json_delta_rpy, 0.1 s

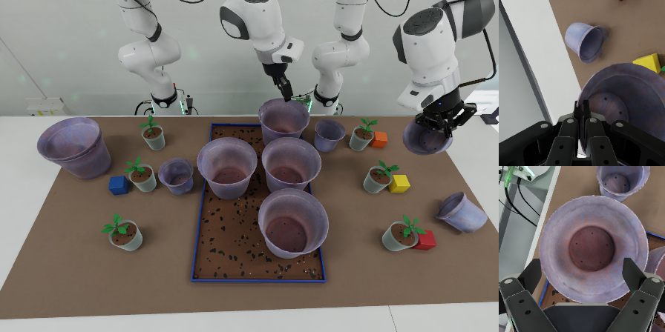R 303 112 264, -16 32 -93, 95 30 -7, 88. L 549 546 311, 20 60 -77, -34 -70 -63, 6. Camera 1003 -44 802, -58 4 -81, 4 100 2

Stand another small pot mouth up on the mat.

{"left": {"position": {"x": 17.1, "y": -21.1, "z": 0.2}, "rotation": {"roll": -3.7, "pitch": -4.1, "yaw": 3.3}, "grip": 0.00}}
